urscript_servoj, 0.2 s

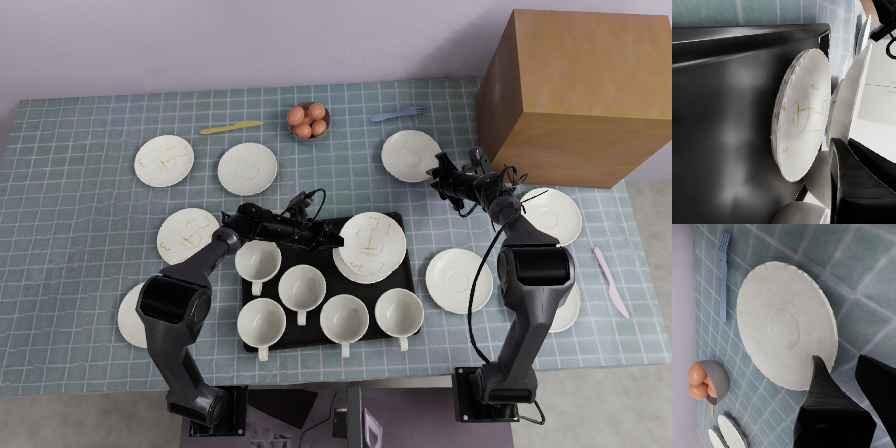R joints -3 114 -70 64 24 6, 489 -246 57, 57 30 -76, -68 -35 -65, 28. L joints -22 112 -69 -67 56 30, 327 1 82, -6 -84 -54, -5 -54 84, 3. Camera -7 5 1033, 37 0 -93, -5 -100 -2
servoj([-0.0449, 1.9912, -1.2149, 1.1181, 0.4257, 0.0965]) # right
rq_move(182) # right
servoj([-0.3756, 1.9582, -1.2055, -1.1736, 0.9738, 0.5218]) # left
rq_move(247) # left

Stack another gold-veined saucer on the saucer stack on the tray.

rq_move(180) # right
servoj([-0.3733, 1.9810, -1.1915, -1.1964, 0.9596, 0.5625]) # left
rq_move(255) # left
